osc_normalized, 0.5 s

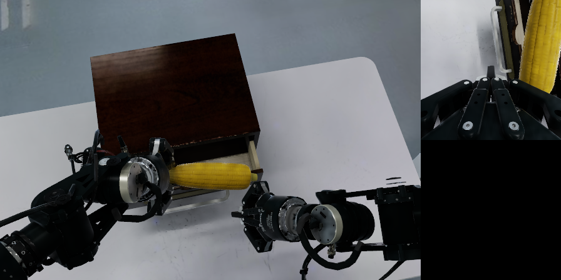R 322 -62 242, 36 45 -82, 93 -15 34, 0. L 417 47 269, 29 -33 -90, 90 -23 38, 33. Camera 98 40 1155, 39 -8 -92, -20 -98 0

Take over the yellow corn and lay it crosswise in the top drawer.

[0.052, 0.153, -0.301, -0.065, -0.058, 0.085, 1.00, 0.050, 0.179, 0.007, 0.059, 0.032, 0.187, 1.00]
